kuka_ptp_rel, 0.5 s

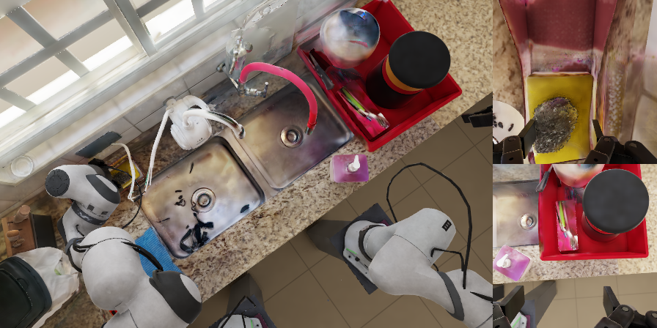R joints 9 -67 -41 -130 -34 88 -18, 201 -590 462, 26 -2 -97, -8 -100 0, 88. L joints 0 38 5 -99 -16 143 -75, 699 318 67, 13 -10 -99, 99 2 13, 65. Camera 318 16 1214, 13 -9 -99, -58 -82 0

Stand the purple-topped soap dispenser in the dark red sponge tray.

R: GRIP(88.2)
L: PTP_REL {A1 0.27, A2 -10.91, A3 1.21, A4 -13.56, A5 -0.58, A6 2.34, A7 2.81}
L: GRIP(65.2)
